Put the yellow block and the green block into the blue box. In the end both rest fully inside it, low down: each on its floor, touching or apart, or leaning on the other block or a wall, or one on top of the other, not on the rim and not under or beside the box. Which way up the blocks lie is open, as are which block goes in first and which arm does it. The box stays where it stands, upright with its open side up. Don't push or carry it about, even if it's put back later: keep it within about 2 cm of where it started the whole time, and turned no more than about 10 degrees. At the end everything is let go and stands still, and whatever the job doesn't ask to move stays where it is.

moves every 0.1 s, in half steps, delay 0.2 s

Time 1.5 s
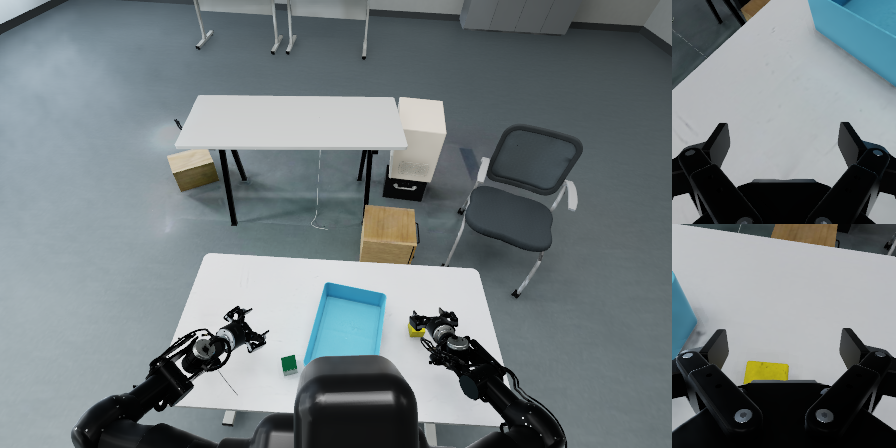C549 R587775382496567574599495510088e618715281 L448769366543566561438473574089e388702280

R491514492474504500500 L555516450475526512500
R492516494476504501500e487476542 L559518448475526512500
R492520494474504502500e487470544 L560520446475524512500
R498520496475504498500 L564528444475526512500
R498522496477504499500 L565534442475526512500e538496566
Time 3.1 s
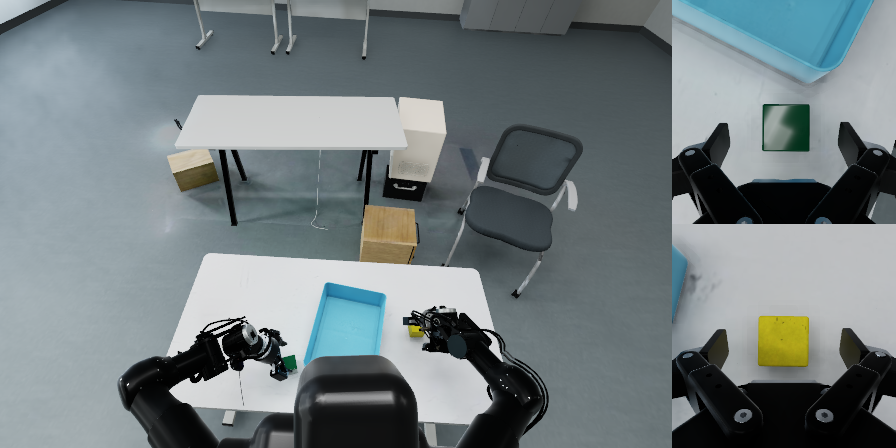C549 R585790378498591542600500504088e609709299 L469790342541591512474499597089e400704301

R496560499e480502520 L507560497e520508520
R500540507 L506540502
R499518509501500498460 L507518504501500498460
R497508501500500500460 L503506499500500500460
R498502499500500500460 L500502500500500500460
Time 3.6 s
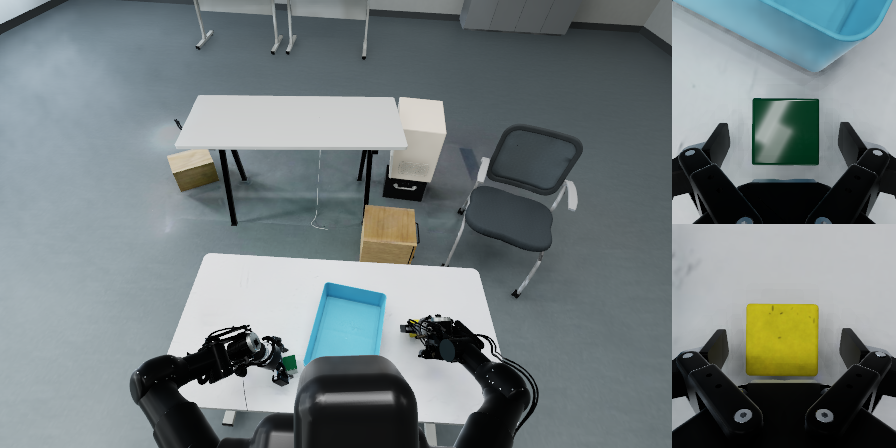C549 R585801378498591541600500504077e606711301 L470800342541590512474499597078e403707303

R498502499500500500460 L502500501500500500460
R498502499500500500460 L501502498500500500460
R501502498500500500460 L501502498500500500460
R501500498500500500460 L500500500500500500460
R498480499 L500482500
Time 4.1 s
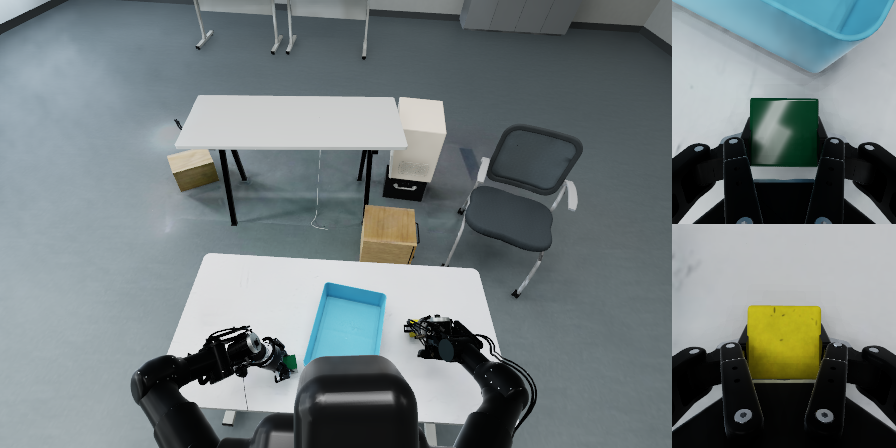C549 R584801378498591541600500504049e606711301 L470800342541591512474499597048e403707303

R497460501 L500462500
R491430506502496501490 L496434502
R486410507503494499490e518432505 L492416502e481436497
R471406507503492499490e512426510 L486410500e479424491
R466408508504488498490 L477412502
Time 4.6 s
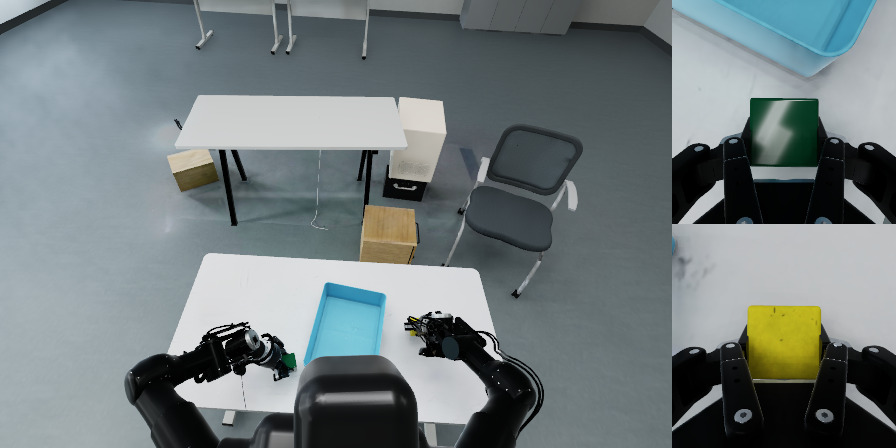C549 R581787377497592540600501507049e608704301 L470787341541591510474501597048e400700301

R464430507503490499490 L477430499
R467450507 L479450498
R480474506e492472512 L487474498e494468491
R489488505e494478508 L494490501e500478500
R501496503 L498496503
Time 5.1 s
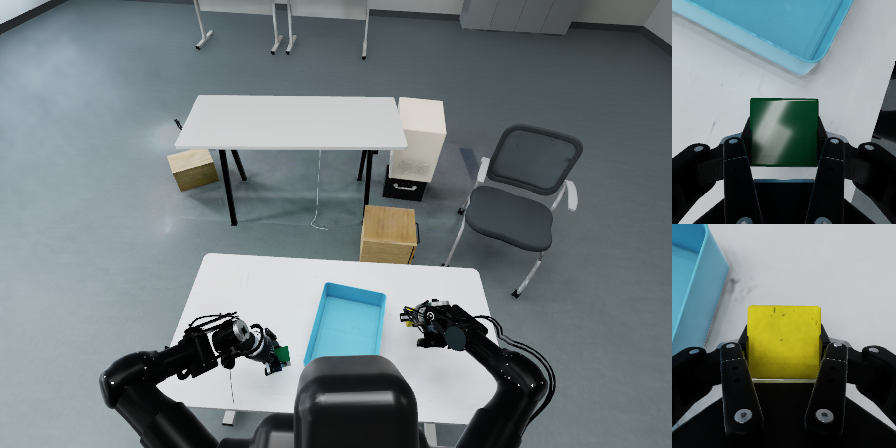C549 R574775378495591541599500511049e609695302 L466775340541591511474500597048e397690299

L501496503
hold
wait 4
R476482501502492501490 L509496504
R448464502504486501490 L520494506499496497490
R423458504511476502490 L532490507503496492490
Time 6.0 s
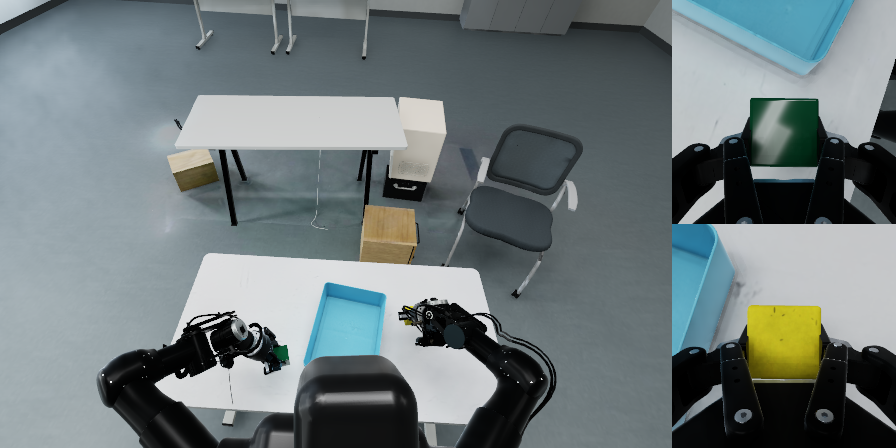C549 R573774378495591541599500513049e608692304 L466774341540591511473500596048e397687299

R407462506515466503490e483468515 L536488507504496491490e509488511
R397476507514464504490e472470525 L540490500503496488490e508486510
R395486507512466501490 L539490502507498486490
R388506503504474501490 L541492496507498483490
R384518502500482500490 L540496493505496484490
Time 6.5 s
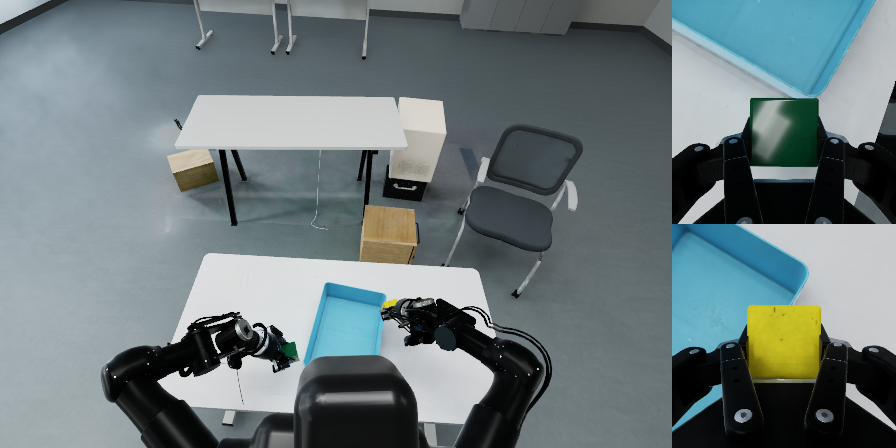C549 R550766380481586547592499539049e601688308 L475771343549586517469499595048e398687301

R387536504494496498490e405506550 L542496494505494484490
R391548505491504496490e387508548 L548498493505492484490e508508510
R420572505491508492490 L550500493503488492490e517510521
R442596500489510495490 L550502493501486498490
R473608494491510496490 L548502496501488498490
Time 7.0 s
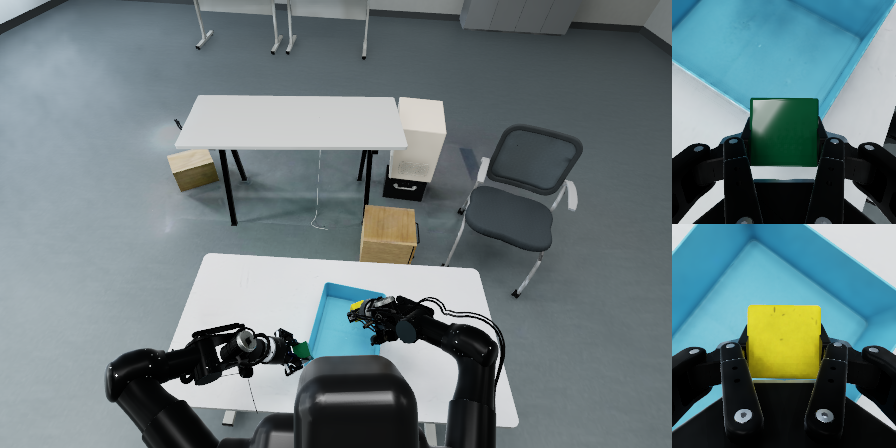C549 R524776382481588543591500541049e582693317 L485771342556579526461498592048e399690302

R488604492492508497490 L541506496498490499490
R496580495494504498490e457542496 L532504499497492501490
R498560496e467528495 L528502502499494502490e527498525
R500528500 L516502501e518494517
R501512496 L507500500
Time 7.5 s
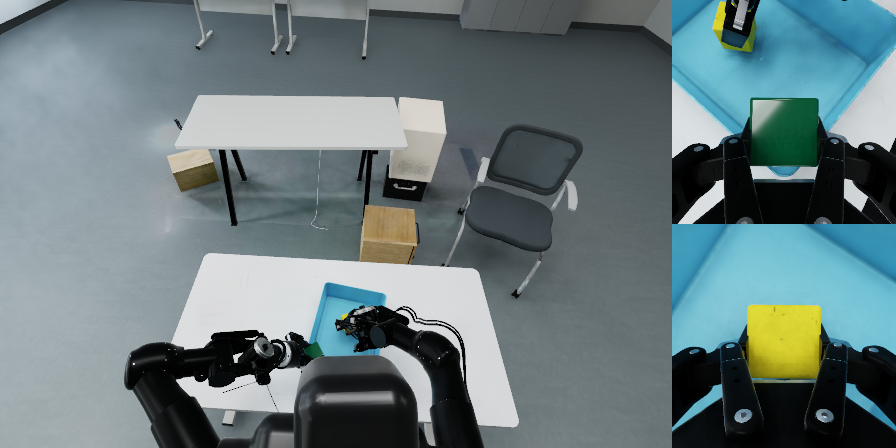C549 R521798381485591538593501536049e568705319 L494771343553579531451498587048e404694307

hold
hold
hold
R500502500501500498528
R500504500501500498528
R501482498500500500524
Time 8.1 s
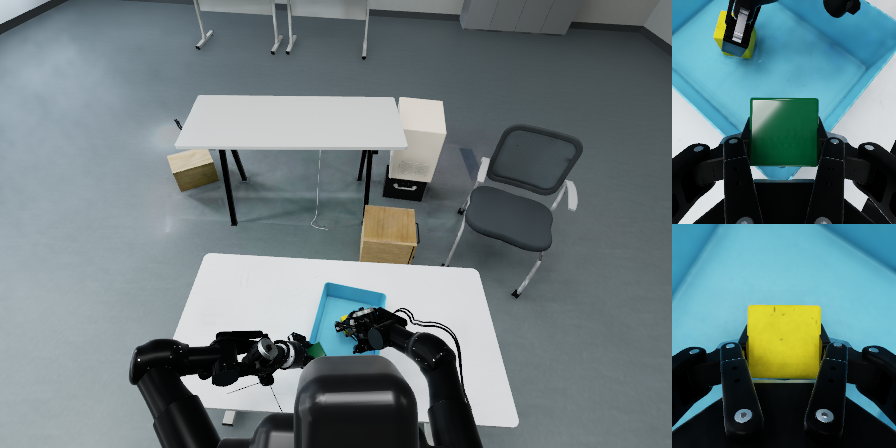C549 R521799381485591539594500535051e567705318 L495771343553579531451498587048e406693309

R503458499500500500506
R511426509506500502500
R518410512511500505500 Le504486505
R543412521514500507500 L518490512499498502490e523482520
R562422526516500505500 L536478526497494505490
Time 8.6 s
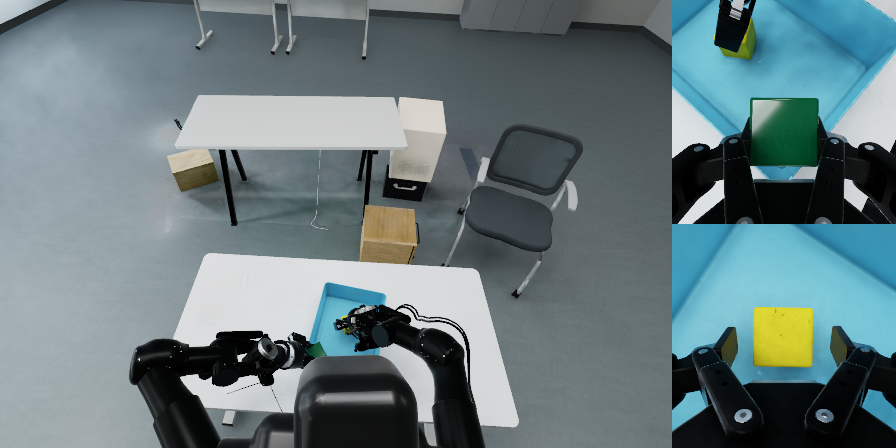C549 R522788381484590541593500536076e574699319 L495771343553579532451498587048e409693310

R579436533516502505500 L564482545496490507490
R581444534514502504500 L583494555492488509490
R589454535511502502500e555462479 L587524553491486511490e624496555
R588460534508502503500 L581548551492484512490e632500544
R575470528 L555578536491484513490
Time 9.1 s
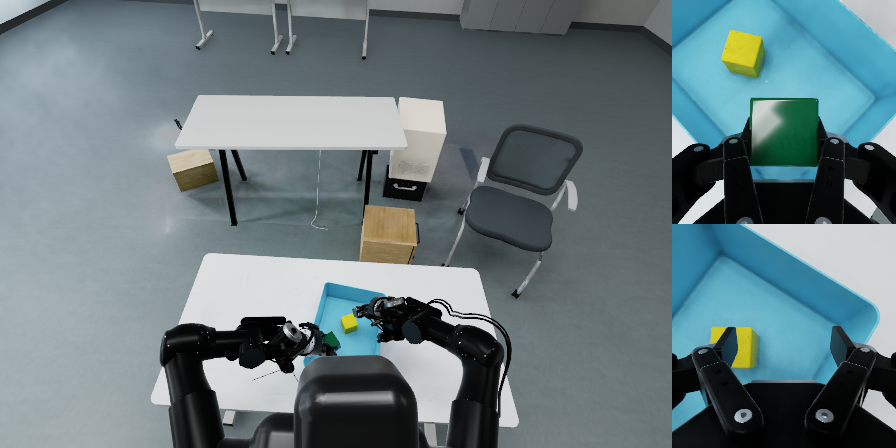C549 R540772388480584551593500537076e589689315 L509771353544584531442501581048e425693319

R558480521 L539594521491484513490
R528490512 L517600504491488511490
R512496508 L508592498493492507490e557540497
L501568498497494505490e539526495
L503548499
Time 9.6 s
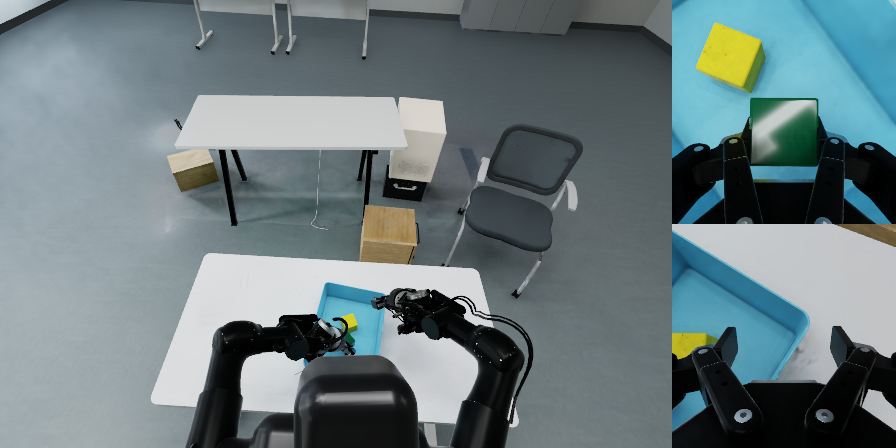C549 R551768393480582553594500535076e595685313 L517793359532590529432500573048e446701323

Re493490503 L503524499
Re493490503 L497510501
hold
hold
hold
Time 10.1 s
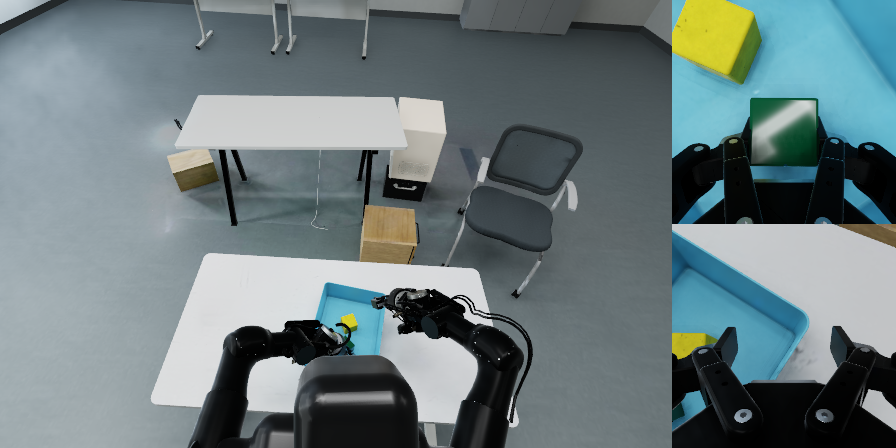C549 R551768393480582553593500536076e595684313 L517799359530591529432499573048e451705322

hold
hold
hold
hold
L502500501500500500529
L500502500500500500529
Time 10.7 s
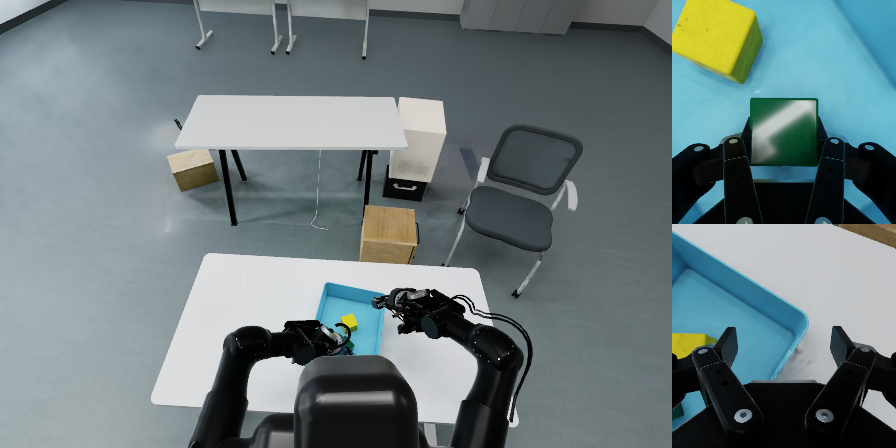C549 R551768393480582553593500536076e595684313 L517799359530591529431499573049e450704323

L501474498500500500524
L501444498500500500508
L497408505
L491390506
L468388508e458404501
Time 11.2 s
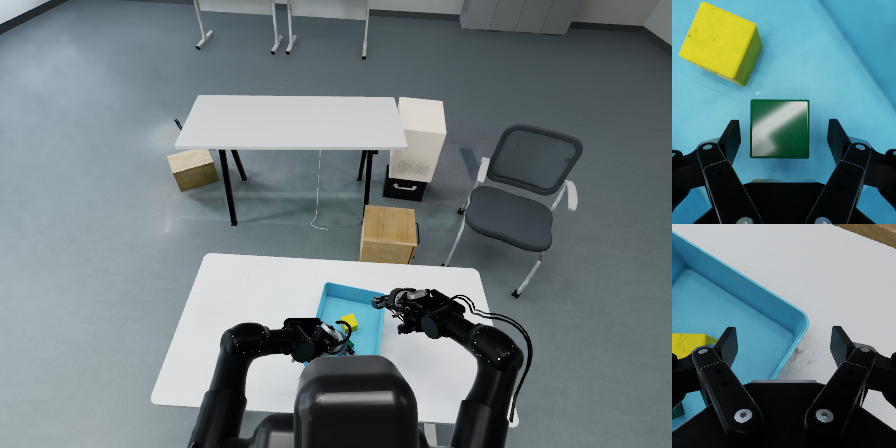C549 R551768393480582553593500536076e595684313 L517790358530591529431500573075e447697323

L447396508e447398494
L436428513
L443454510
L465482503
L486494503e493482496
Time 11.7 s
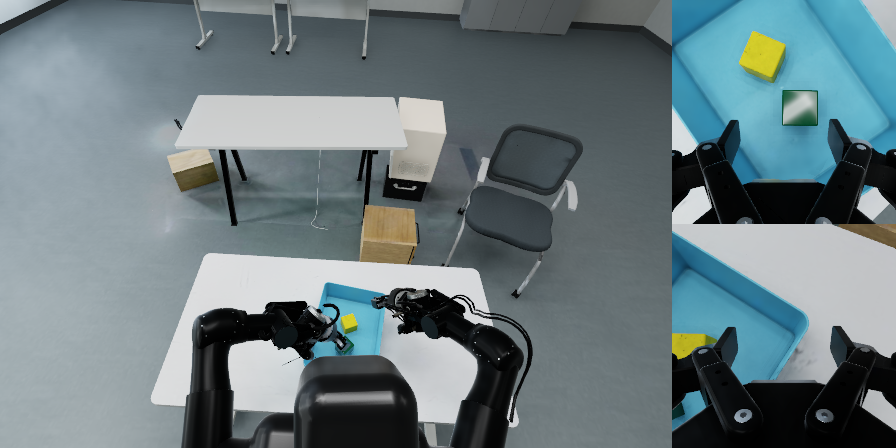C549 R551768393480582553593500536076e595684313 L507769359530591529431500573075e438681323

Le504488498
hold
hold
hold
hold
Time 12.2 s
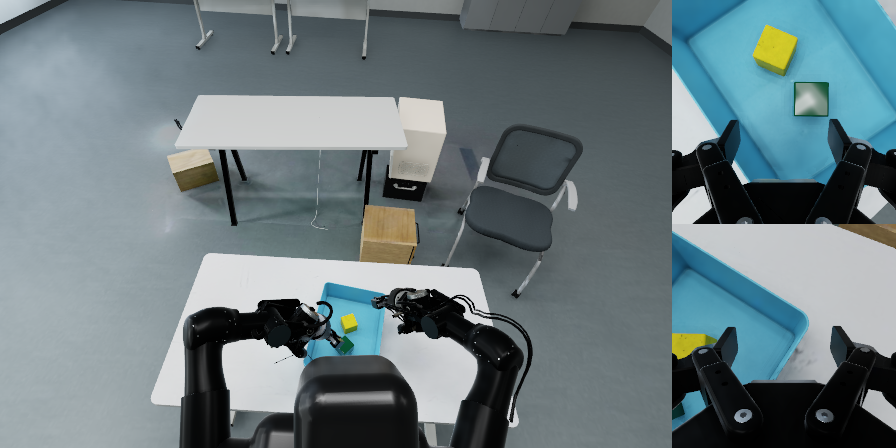C549 R551768393480582553593500536076e595684313 L505768360530591530431499572075e436678322

hold
hold
hold
hold
hold
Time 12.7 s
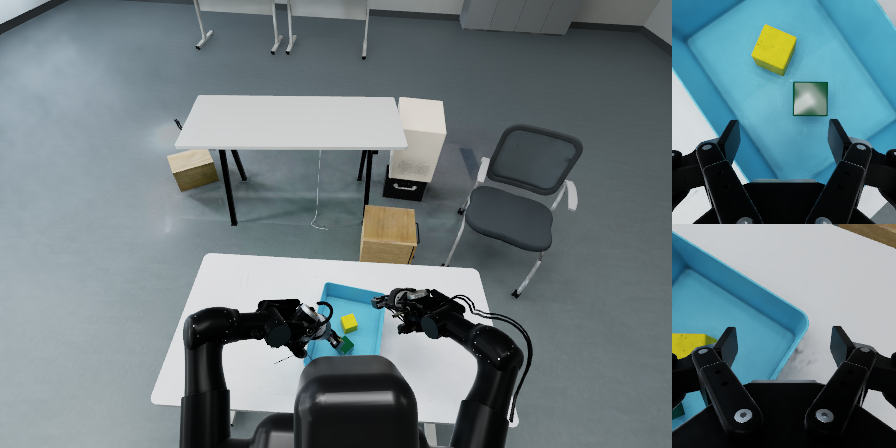C549 R551768393480582553593500536076e595684313 L505768359530591530431499573075e436678322

hold
hold
hold
hold
hold
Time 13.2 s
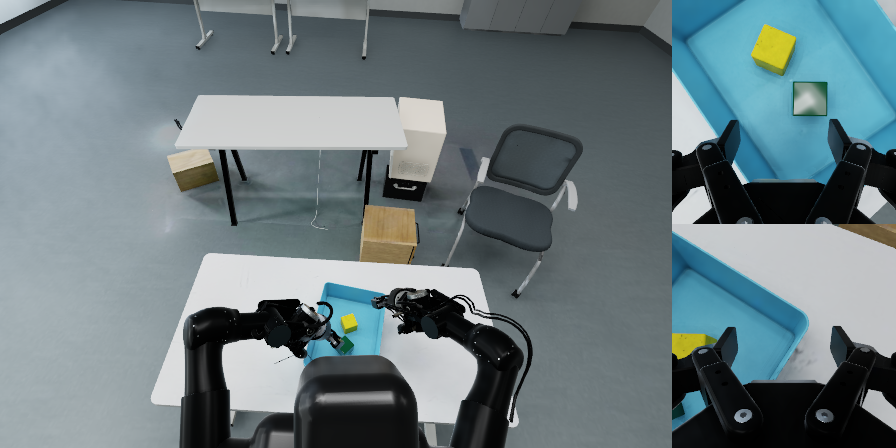C549 R551768393480582553593500536076e595684313 L505768359530591530431499573075e436678322

done
